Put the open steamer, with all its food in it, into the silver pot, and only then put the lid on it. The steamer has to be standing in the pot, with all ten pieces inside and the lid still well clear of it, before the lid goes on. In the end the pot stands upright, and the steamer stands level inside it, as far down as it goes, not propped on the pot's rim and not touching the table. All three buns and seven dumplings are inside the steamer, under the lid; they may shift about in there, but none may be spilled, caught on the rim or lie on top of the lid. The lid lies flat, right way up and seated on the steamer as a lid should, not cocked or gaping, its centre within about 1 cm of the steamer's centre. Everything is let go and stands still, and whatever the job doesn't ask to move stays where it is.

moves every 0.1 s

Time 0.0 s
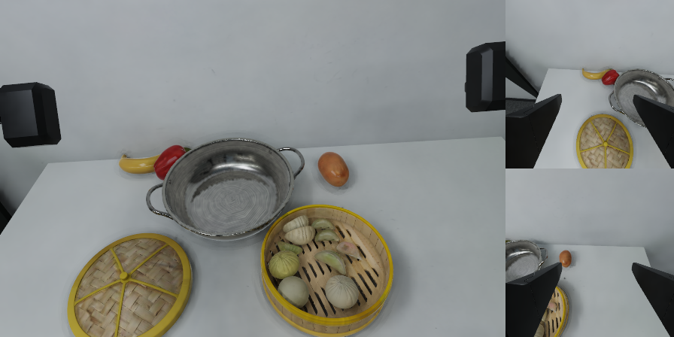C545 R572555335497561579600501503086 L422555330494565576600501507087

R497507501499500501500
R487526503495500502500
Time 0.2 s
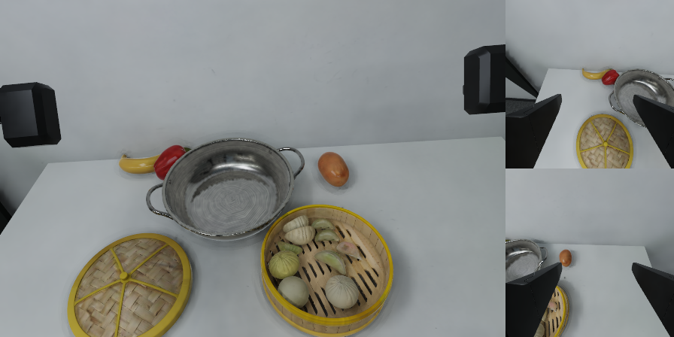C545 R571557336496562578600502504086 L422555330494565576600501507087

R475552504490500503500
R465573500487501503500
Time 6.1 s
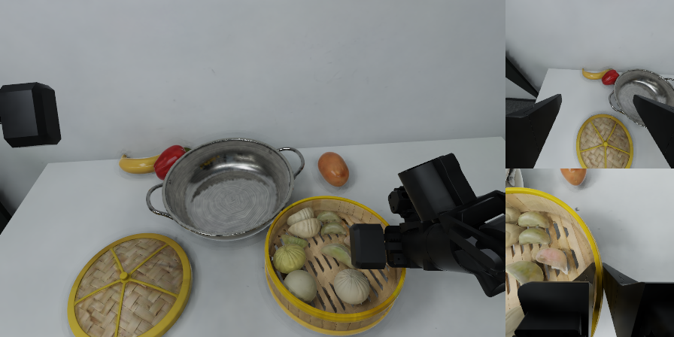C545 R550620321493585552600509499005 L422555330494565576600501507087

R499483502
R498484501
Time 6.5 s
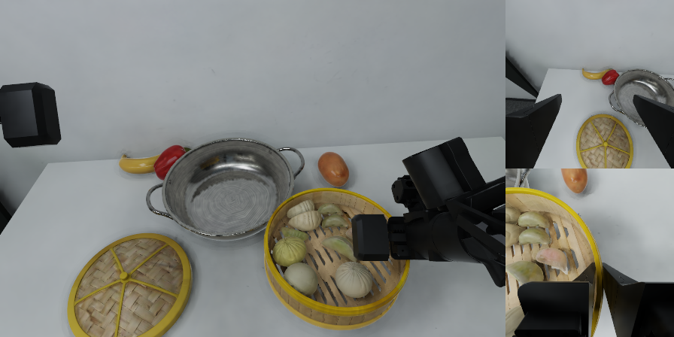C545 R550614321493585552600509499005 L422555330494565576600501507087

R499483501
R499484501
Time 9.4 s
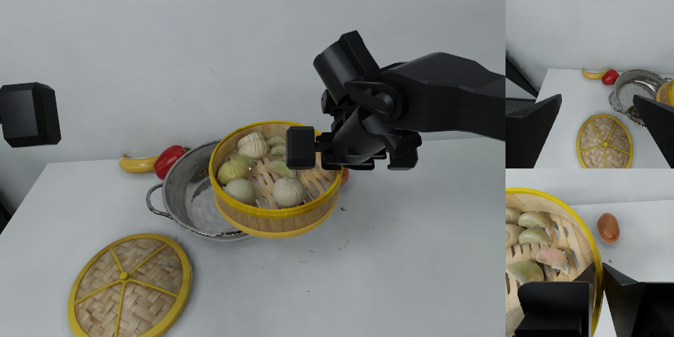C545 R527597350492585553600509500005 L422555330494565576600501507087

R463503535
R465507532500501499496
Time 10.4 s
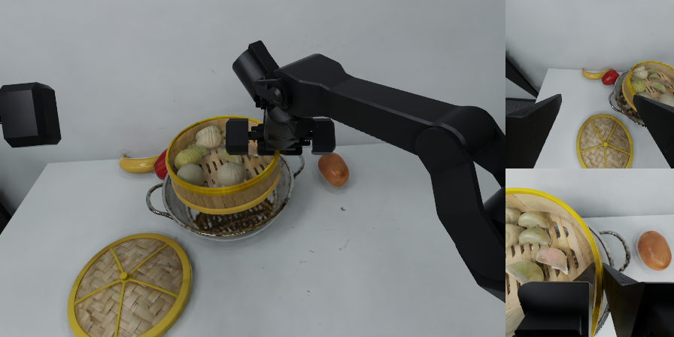C545 R504606368493585552600508499005 L422555330494565576600501507087

hold
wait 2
R500504500
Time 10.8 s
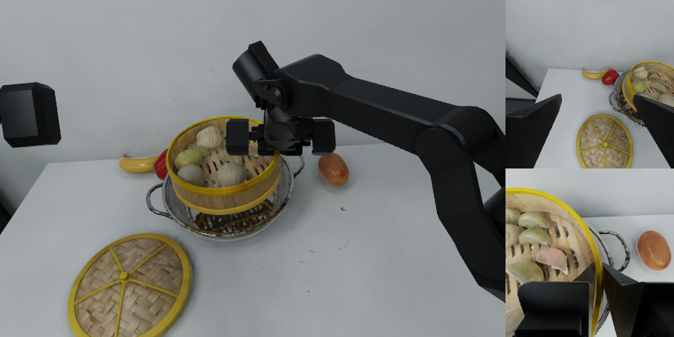C545 R504606368494585552600508499005 L422555330494565576600501507087

R499507500
R499511501
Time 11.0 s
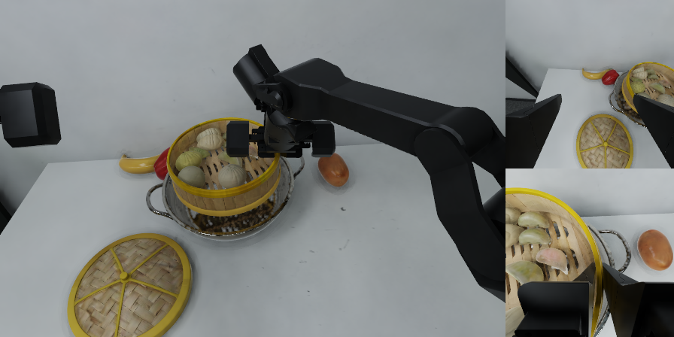C545 R504607368494585552600508499005 L422555330494565576600501507087

R499514501
R499515500
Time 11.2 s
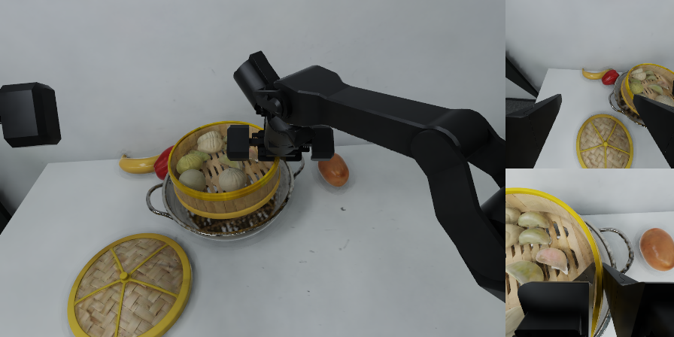C545 R504610368494585552600508499005 L422555330494565576600501507087

R500514500501500499496
R500511500
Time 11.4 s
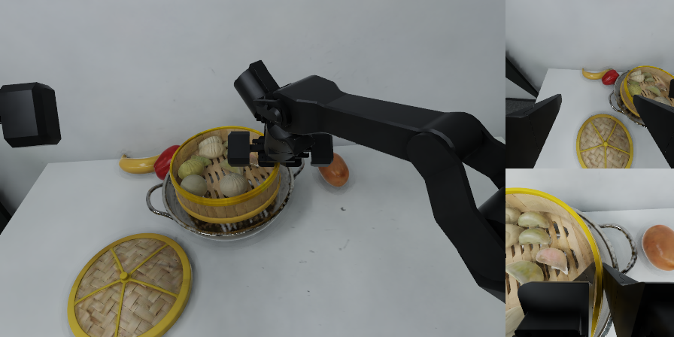C545 R504613368494585553600508499005 L422555330494565576600501507087

R500510500
R499509500
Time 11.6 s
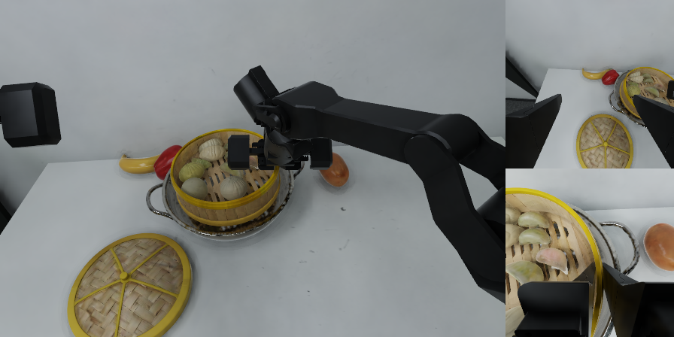C545 R504615368494585553600507499005 L422555330494565576600501507087

R499506500
R500506500
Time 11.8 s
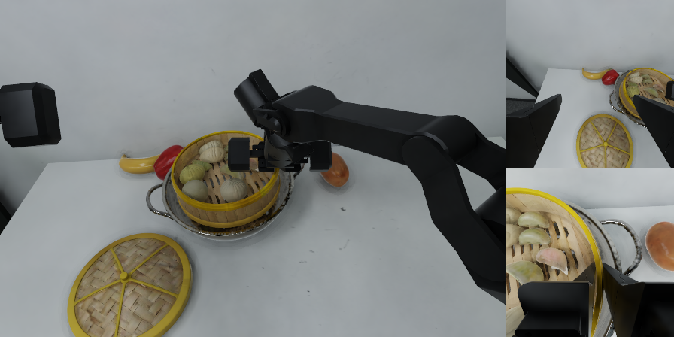C545 R504616368494585553600507499005 L422555330494565576600501507087

R500507500
R500507501
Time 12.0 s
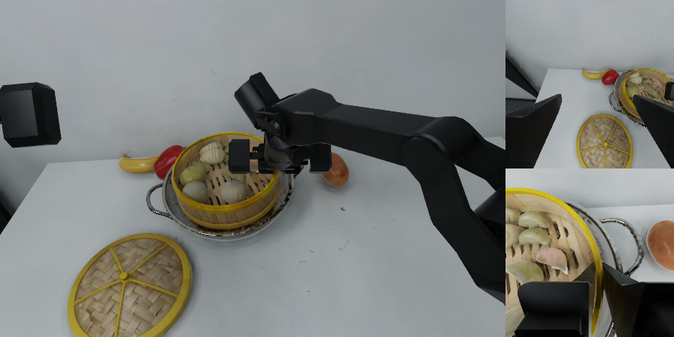C545 R504617368494584553600507499005 L422555330494565576600501507087

R500507501
R500506500
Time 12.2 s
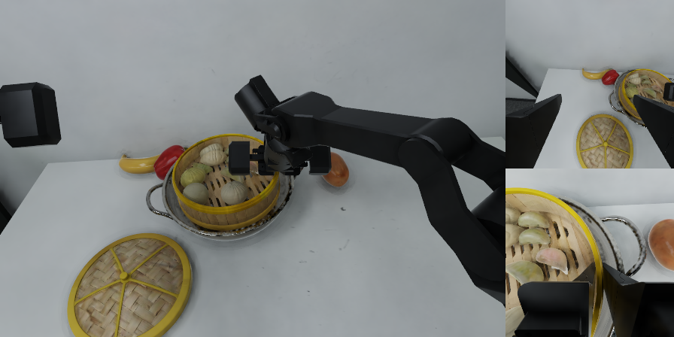C545 R504618368494584553600507499005 L422555330494565576600501507087

R500507499
R500505500
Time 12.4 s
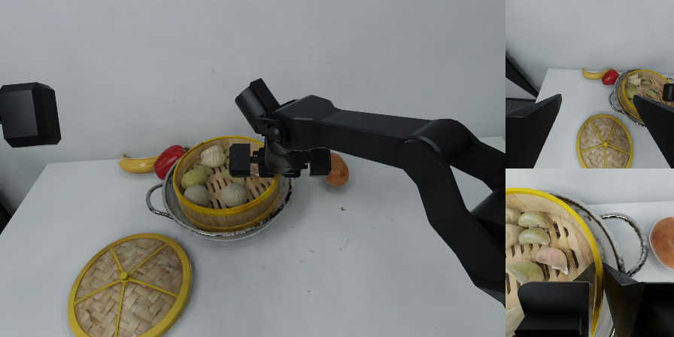C545 R504620368494585553600507499005 L422555330494565576600501507087

R500505500
R500504500
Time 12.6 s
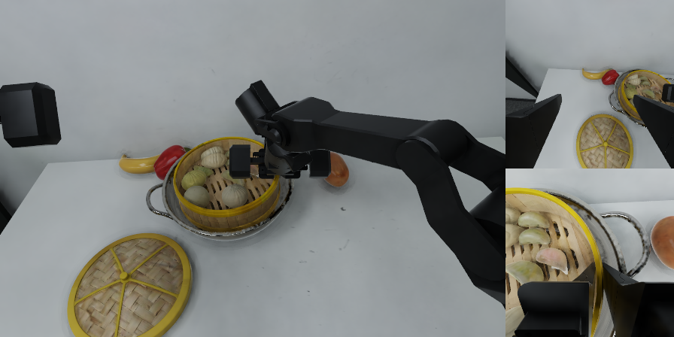C545 R504621368494584553600507499005 L422555330494565576600501507087

R500506500
R500505500
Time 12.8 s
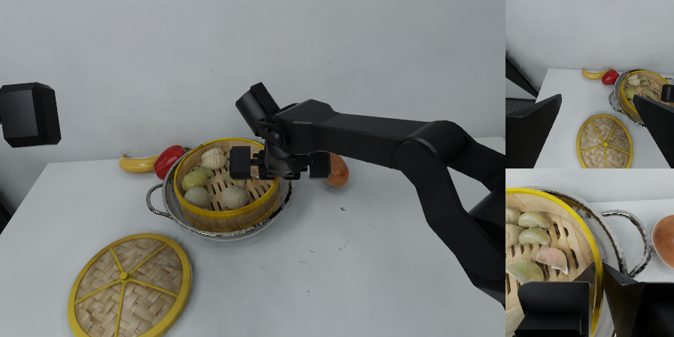C545 R504622368494584553600507499005 L422555330494565576600501507087

R500505500
R500505500
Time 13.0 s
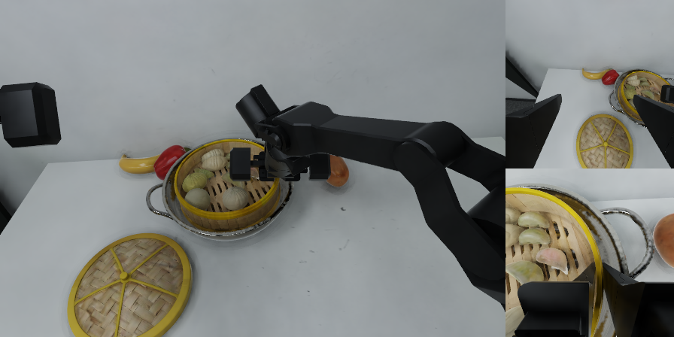C545 R504622368494584553600507499005 L422555330494565576600501507087

R500505501
R500505500
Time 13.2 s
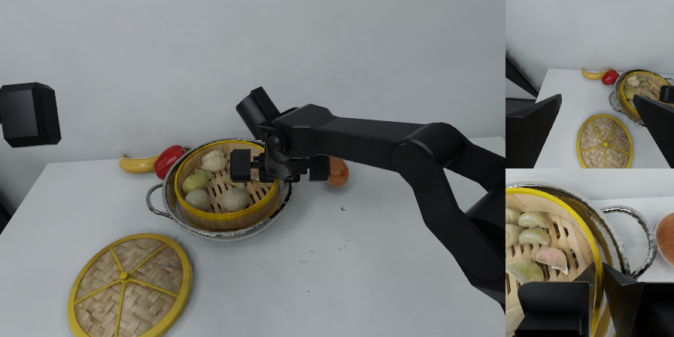C545 R504623368494584553600507499005 L422555330494565576600501507087

R501504500
R501503500
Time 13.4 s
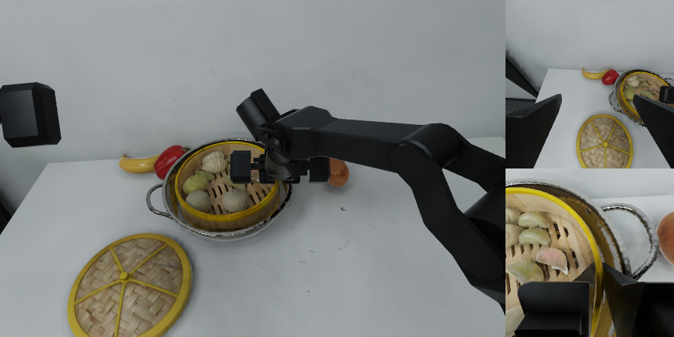C545 R504624368494585553600507499005 L422555330494565576600501507087

R500504500
R500503500
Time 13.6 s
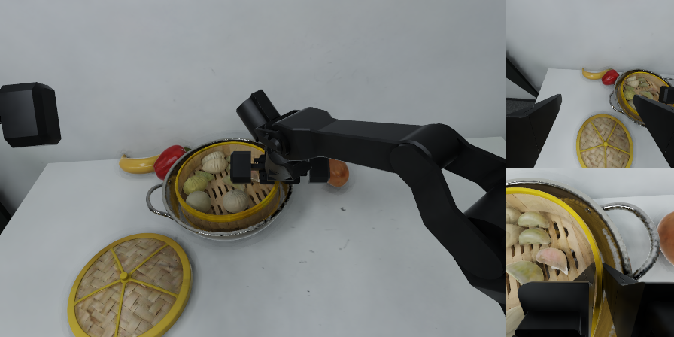C545 R504624368494584553600508499005 L422555330494565576600501507087

hold
hold
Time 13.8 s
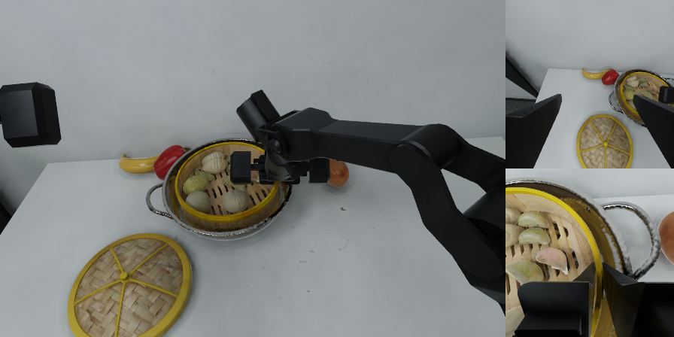C545 R504624368494584553600508499005 L422555330494565576600501507087

hold
R500500500500500500515
R500500500500500500515
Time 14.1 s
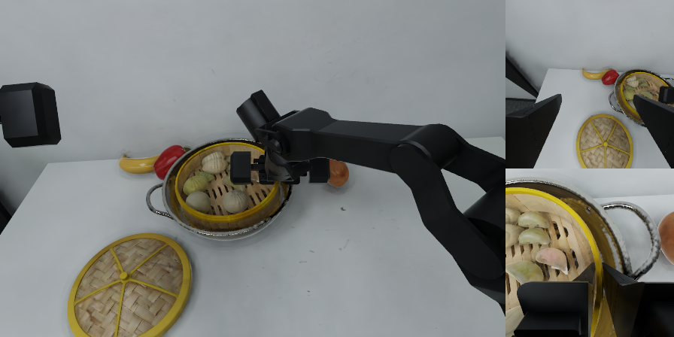C545 R504624368494584554600508499014 L422555330494565576600501507087

R500500500500500500513
hold
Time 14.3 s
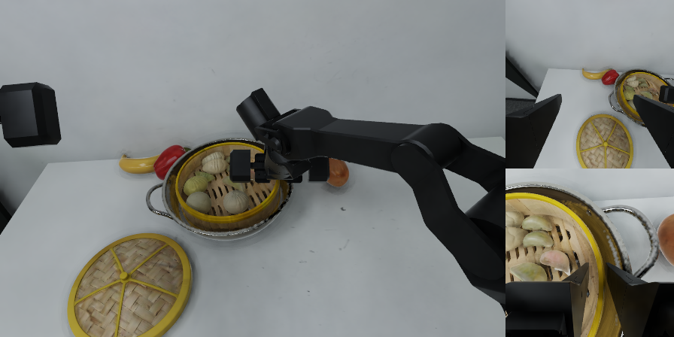C545 R504624368493584554600508499020 L422555330494565576600501507087

R500503499
hold
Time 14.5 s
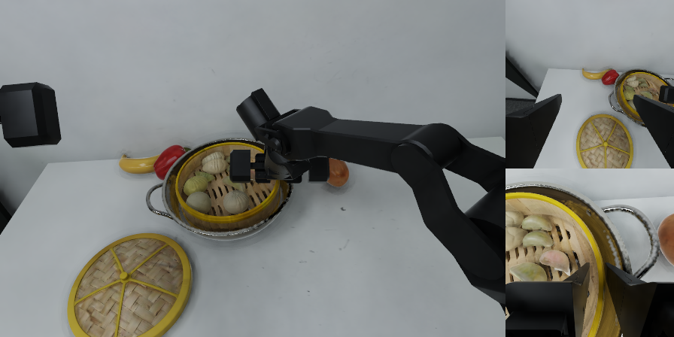C545 R504624368493584554600508499018 L422555330494565576600501507087

hold
hold
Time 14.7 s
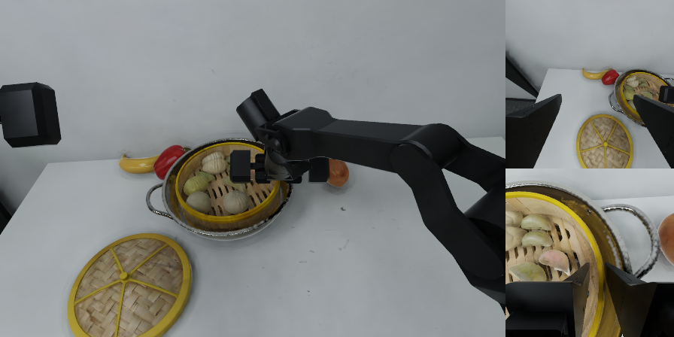C545 R504624368494584554600508499018 L422555330494565576600501507087

R501497499
R501494498
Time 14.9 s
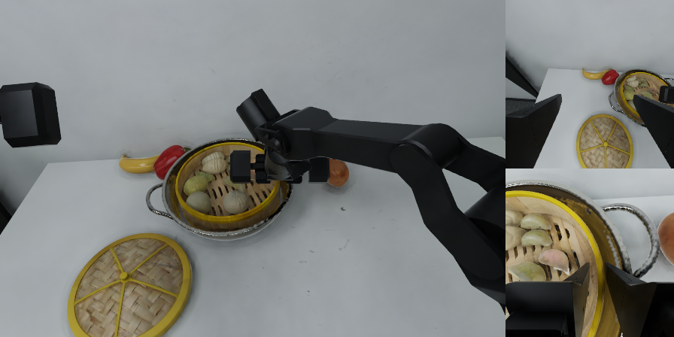C545 R504624368494584554600508499018 L422555330494565576600501507087

R501489497
R500486497
